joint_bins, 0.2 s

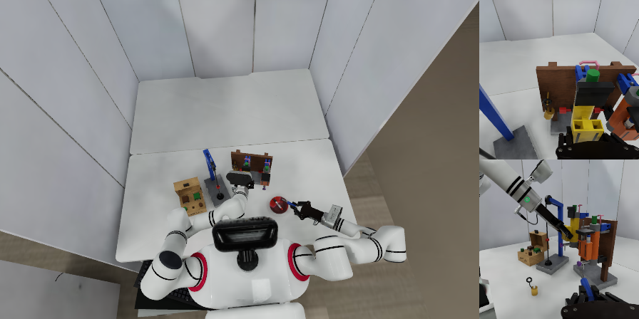R joints 3 68 -159 -59 -157 70 203, 280 -243 167, 58 77 -26, 80 -60 0, 12. L joints -55 -123 131 99 1 -90 -67, 413 -35 206, 70 -17 -69, -24 -97 0, 42. Camera -112 20 1326, 49 -3 -87, -10 -100 -2

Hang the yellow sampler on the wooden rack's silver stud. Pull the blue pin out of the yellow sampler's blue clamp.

128 128 128 128 128 128 128 0 117 133 132 122 119 129 115 122
